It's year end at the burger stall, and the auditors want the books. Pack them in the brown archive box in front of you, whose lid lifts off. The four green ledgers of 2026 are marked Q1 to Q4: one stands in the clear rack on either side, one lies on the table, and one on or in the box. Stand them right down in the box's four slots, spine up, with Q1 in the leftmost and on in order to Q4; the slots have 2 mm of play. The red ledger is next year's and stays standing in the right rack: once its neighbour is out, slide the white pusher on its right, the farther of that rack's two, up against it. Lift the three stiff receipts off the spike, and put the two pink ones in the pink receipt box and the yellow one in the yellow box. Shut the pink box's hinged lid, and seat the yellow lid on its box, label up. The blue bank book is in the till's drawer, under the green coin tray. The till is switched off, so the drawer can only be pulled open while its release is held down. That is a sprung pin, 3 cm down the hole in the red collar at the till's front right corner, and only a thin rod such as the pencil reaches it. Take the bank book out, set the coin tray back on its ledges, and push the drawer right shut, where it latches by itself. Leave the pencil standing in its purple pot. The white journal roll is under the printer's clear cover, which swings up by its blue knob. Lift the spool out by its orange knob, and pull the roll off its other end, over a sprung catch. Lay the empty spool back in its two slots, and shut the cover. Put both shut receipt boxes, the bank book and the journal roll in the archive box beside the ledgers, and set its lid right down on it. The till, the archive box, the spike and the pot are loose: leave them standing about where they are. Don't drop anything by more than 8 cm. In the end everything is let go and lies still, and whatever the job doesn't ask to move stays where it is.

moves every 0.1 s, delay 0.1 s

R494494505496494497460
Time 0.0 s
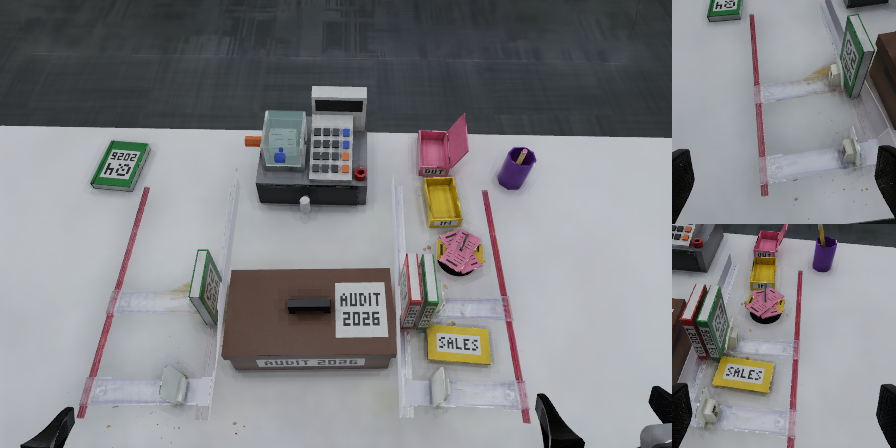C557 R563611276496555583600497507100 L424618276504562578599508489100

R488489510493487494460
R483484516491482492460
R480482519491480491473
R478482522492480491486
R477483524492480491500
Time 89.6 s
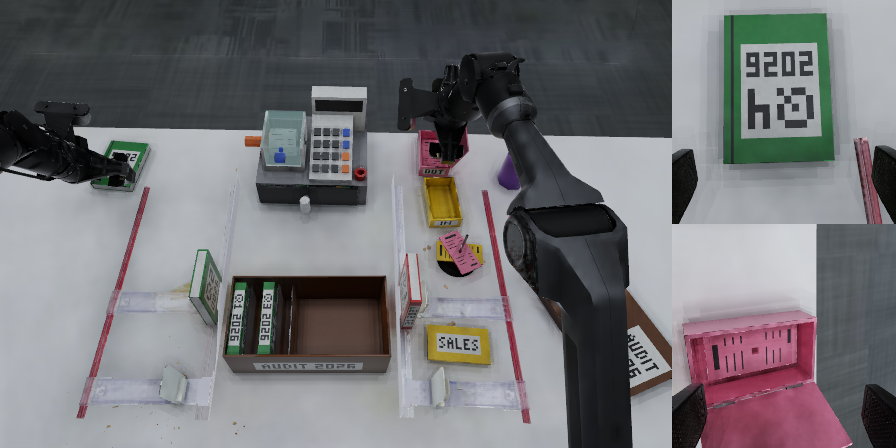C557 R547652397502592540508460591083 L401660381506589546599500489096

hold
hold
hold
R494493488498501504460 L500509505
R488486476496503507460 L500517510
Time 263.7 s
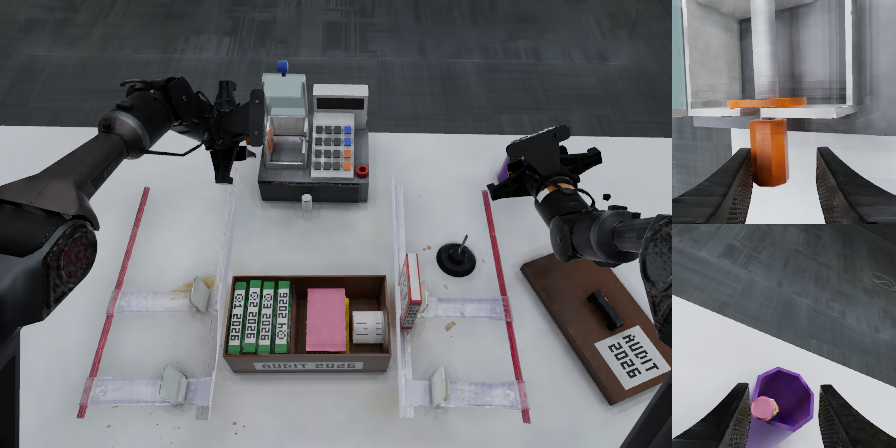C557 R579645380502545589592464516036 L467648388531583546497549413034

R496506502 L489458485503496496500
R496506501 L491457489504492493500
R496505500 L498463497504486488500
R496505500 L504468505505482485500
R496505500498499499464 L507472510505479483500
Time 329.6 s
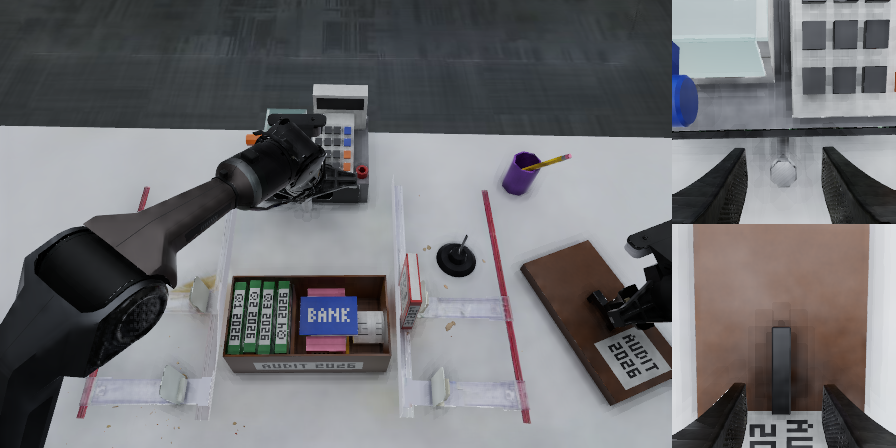C557 R603653317489596526593501536040 L490655369501590544600500498040

hold
hold
R499509502 L486496499500497500500
R497517504 L471492499500494500500
R496521504 L467490500500494499500
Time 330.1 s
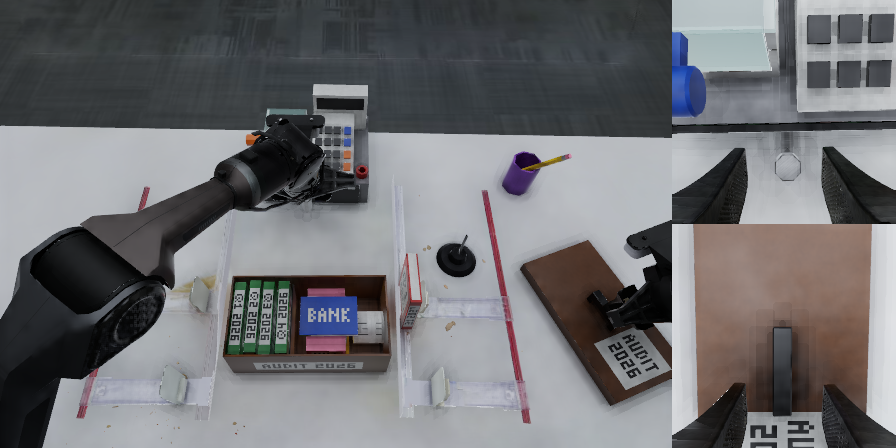C557 R603654317488596526593502536040 L488654368500590543600501498040

R497519504 L461488505501492499500
R497516503 L458488508502492499500
R497514503 L457489508502491499500
R497512502 L456491510502491499500
R498510501 L456493513501490499500
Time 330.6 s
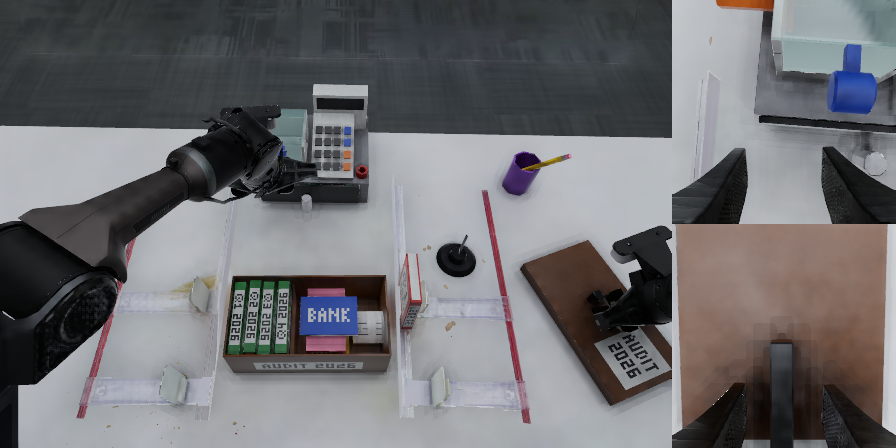C557 R602660319488596526594502535040 L471649368494590543599502510040

R498508501 L456495514501491499500
R498507500 L457498516501491499500
R498507500 L457501518501491499500
R498506500 L459503519501491499500
R498505499 L461506523501491499500
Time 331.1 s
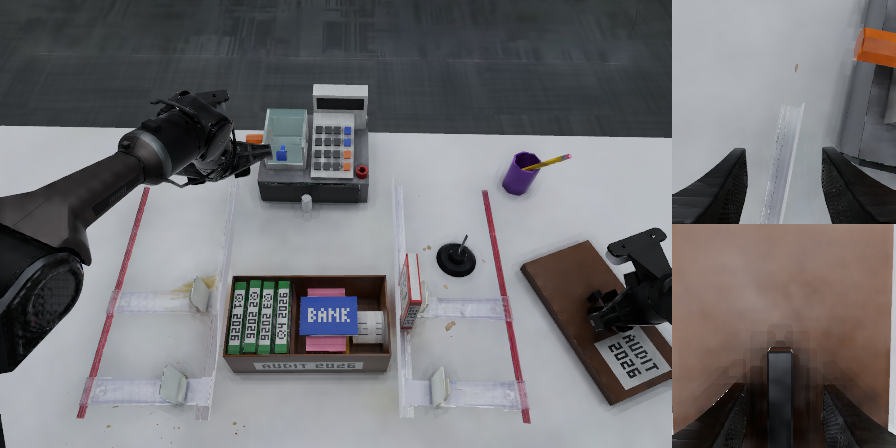C557 R602662320489596526594502535040 L453648373488590542597502524040

R498503499 L464510525501492499500
R498503498 L468512524501493499500
R498503498 L475511519500495499500
R498503498 L480509517500496499500
R498502499 L484508515500496498500
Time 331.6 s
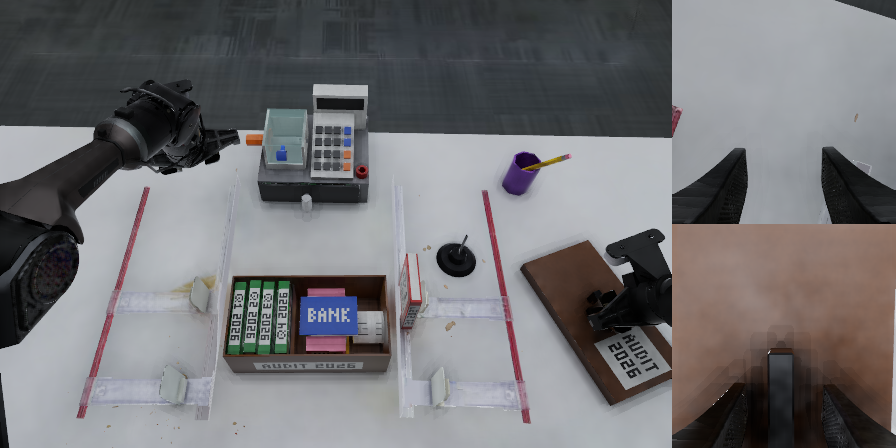C557 R602663319489596526594502535040 L441650381484589542594501533040

L485508513500496499500
L486508511499497499500
L488508509
L489507508499498499500
L489507507
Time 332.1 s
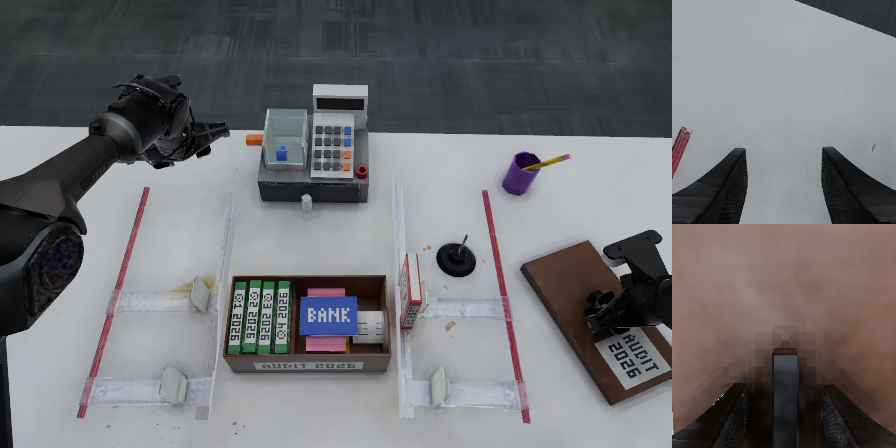C557 R602663319489596526593501535040 L437652385483589541593501537040

L490506507500498499500
L490506507500498500500
L492506506
R500500500500501500466 L494505505
R500500500500501500466 L495504503
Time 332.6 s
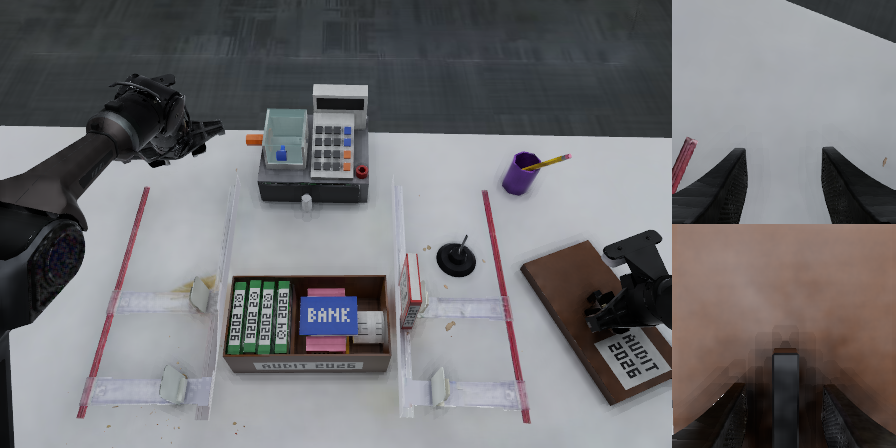C557 R602663319489596526593501535033 L434653386482589541592501538040

R500500500500501500480 L495503503
R500500500500500500495 L495503503
R500500500500500500494 L495503503
R500500500500500500494 L496503502
L498502501
